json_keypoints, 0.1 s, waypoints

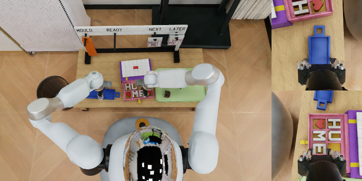R 425 -3 245, 1 18 -98, 99 11 2, 48. L 424 279 229, 0 0 -100, -100 7 0, 78. Camera 32 32 1584, 29 1 -96, 0 -100 -1
{"right": {"points": [424.3, -24.9, 363.1, 391.4, -7.0, 244.2, 458.6, 0.2, 245.9]}, "left": {"points": [423.6, 279.0, 349.0, 375.0, 281.9, 228.8, 472.8, 275.3, 229.1]}}

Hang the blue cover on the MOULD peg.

{"right": {"points": [424.5, -25.1, 363.1, 395.6, -6.4, 244.4, 454.4, -0.3, 245.8]}, "left": {"points": [424.4, 279.0, 349.1, 380.8, 281.8, 229.2, 467.3, 275.7, 228.9]}}
